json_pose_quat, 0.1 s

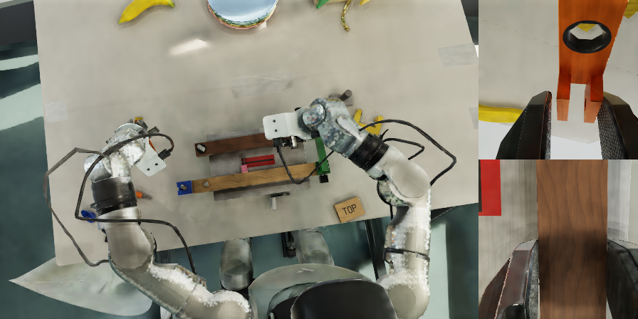R 338 -15 83, -2 42 -91, 100 5 1, 30. L 381 311 125, 50 13 -86, -42 90 -11, 21. Camera 176 101 833, 16 -2 -99, -10 -99 0
{"right": {"position": [0.338, -0.015, 0.083], "rotation": [0.155, -0.671, -0.708, -0.152], "gripper": 0.030}, "left": {"position": [0.381, 0.311, 0.125], "rotation": [0.269, -0.222, 0.937, 0.006], "gripper": 0.021}}

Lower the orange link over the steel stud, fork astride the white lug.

{"right": {"rotation": [0.156, -0.671, -0.709, -0.152], "gripper": 0.000}, "left": {"position": [0.382, 0.271, 0.149], "rotation": [0.269, -0.160, 0.950, 0.008], "gripper": 0.000}}
